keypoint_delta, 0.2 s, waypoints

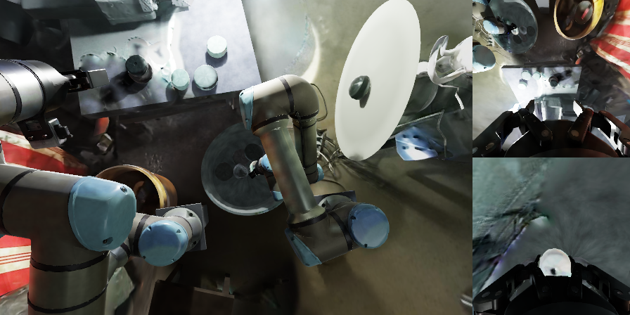R 113 1274 90, -10 99 -3, -77 -9 -63, 62. L -309 468 212, -7 87 49, -99 0 -14, 87. Camera 1369, 0 99 12, 100 0 0

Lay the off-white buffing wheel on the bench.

R499435508470497475531504527 L500500500496500499504500501
